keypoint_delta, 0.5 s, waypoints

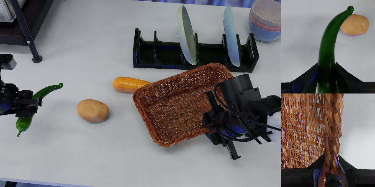R 163 637 360, -28 89 37, 33 45 -83, 9. L -271 561 372, 26 91 32, 96 -19 -21, 24. Camera 711, -1 80 60, 100 1 0

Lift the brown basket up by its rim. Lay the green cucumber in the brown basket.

R509500497486503481485495498 L570499491476506504521497493
